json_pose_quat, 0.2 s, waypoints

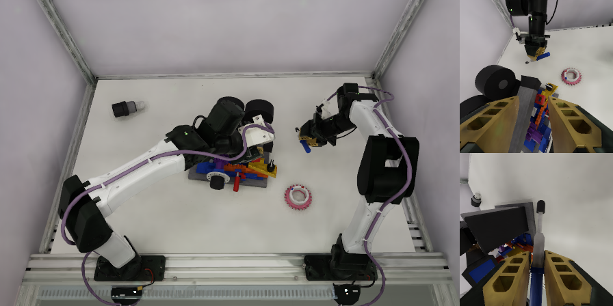R 377 -225 112, 10 62 -77, -21 -75 -63, 16. L 283 -60 250, 41 -64 -65, -91 -28 -30, 41. Camera -159 -4 966, 49 2 -87, 0 -100 -2
{"right": {"position": [0.377, -0.225, 0.112], "rotation": [0.335, -0.935, 0.116, -0.011], "gripper": 0.016}, "left": {"position": [0.283, -0.060, 0.250], "rotation": [0.125, 0.692, -0.588, 0.399], "gripper": 0.041}}

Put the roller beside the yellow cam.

{"right": {"position": [0.341, -0.199, 0.134], "rotation": [0.393, -0.875, 0.269, 0.091], "gripper": 0.000}, "left": {"position": [0.283, -0.110, 0.230], "rotation": [0.047, 0.553, -0.705, 0.443]}}
